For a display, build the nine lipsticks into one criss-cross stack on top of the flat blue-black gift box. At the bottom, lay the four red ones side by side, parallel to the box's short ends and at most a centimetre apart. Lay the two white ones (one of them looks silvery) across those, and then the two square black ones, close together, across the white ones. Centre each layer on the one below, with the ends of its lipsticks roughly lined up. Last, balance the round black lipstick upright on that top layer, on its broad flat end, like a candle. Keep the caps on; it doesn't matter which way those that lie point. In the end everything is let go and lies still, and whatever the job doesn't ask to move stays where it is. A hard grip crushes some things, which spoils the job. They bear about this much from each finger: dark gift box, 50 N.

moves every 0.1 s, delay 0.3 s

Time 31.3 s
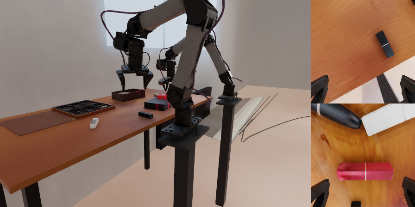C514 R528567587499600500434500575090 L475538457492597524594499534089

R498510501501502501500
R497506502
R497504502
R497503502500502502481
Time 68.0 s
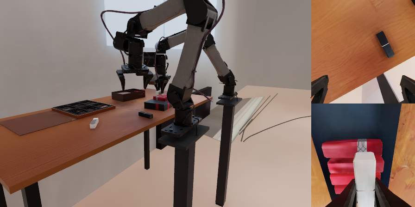C514 R507556524497600500412497548020 L475538457492597524594499534089

R501508502
R501508502
R501508502501501498490
R501508502
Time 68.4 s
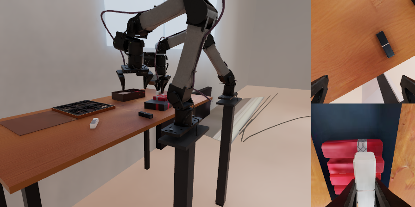C514 R507556524497600500412497548020 L475538457492597524594499534089

R501507502501501498504
R500505501
R500503501500501499490
R500503501
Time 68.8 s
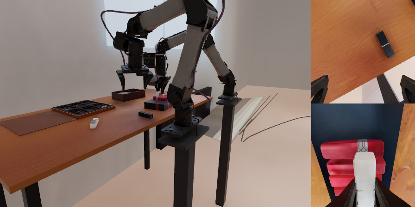C514 R507557524498600500412498548020 L475538457492597524594499534089

R500503501500501499504
R500503501
R500503501
R500503501500501500490
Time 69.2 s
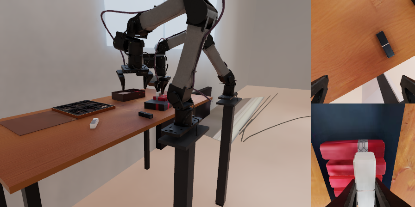C514 R507558524498600500413498549020 L475538457492597524594499534089

R500503501
R500503501500500500504
R500502501
R500502501500500499490
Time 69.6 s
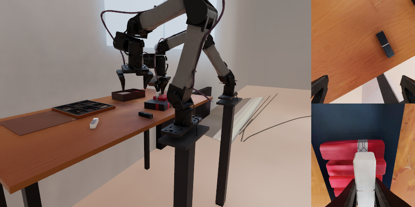C514 R507558524498600500413498549020 L475538457492597524594499534089

R501503502 L491504497500498499500
R500504501500500499504 L482508493499496499500
R500505501 L466514488498485497500
R500505501 L454517487498476496500
